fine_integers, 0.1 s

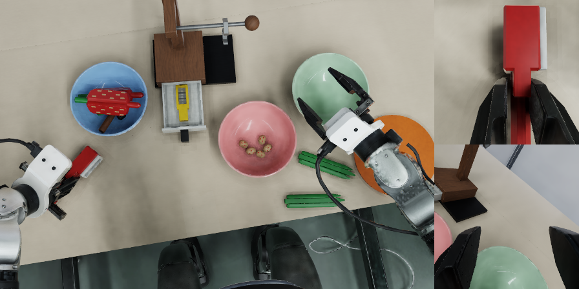R 341 -154 138, 85 49 -18, 51 -72 48, 60. L 271 269 16, 38 -41 -83, -72 -69 1, 15. Camera 146 27 816, 19 -2 -98, -12 -99 0
34092,-15369,13776,-20957,-11767,-20099,5956,27098,26867,1618,25768,-10906,7773,1464

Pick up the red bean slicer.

34094,-15371,13770,-20965,-11752,-20087,6021,27076,26821,4710,25721,-10827,7731,0
